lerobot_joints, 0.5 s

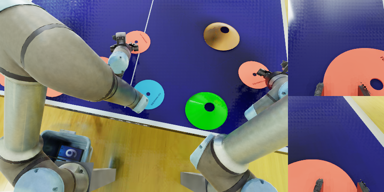R joints 43 -61 142 -215 -76 -191, 497 -551 35, 63 -34 -70, -50 -87 -2, 45. L joints 53 -47 120 -207 -60 -208, 670 135 12, 79 3 -62, 6 -100 4, 45. Camera 79 -2 756, 37 4 -93, 4 -100 -2
{"right_j1.pos": 42.8, "right_j2.pos": -61.2, "right_j3.pos": 141.8, "right_j4.pos": -215.1, "right_j5.pos": -76.5, "right_j6.pos": -190.8, "right_grip.pos": 51, "left_j1.pos": 52.9, "left_j2.pos": -47.4, "left_j3.pos": 119.8, "left_j4.pos": -207.3, "left_j5.pos": -60.1, "left_j6.pos": -208.5, "left_grip.pos": 51}

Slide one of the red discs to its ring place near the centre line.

{"right_j1.pos": 42.8, "right_j2.pos": -61.2, "right_j3.pos": 141.8, "right_j4.pos": -215.0, "right_j5.pos": -76.5, "right_j6.pos": -190.8, "right_grip.pos": 51, "left_j1.pos": 52.7, "left_j2.pos": -46.7, "left_j3.pos": 116.0, "left_j4.pos": -203.3, "left_j5.pos": -60.9, "left_j6.pos": -208.8, "left_grip.pos": 52}
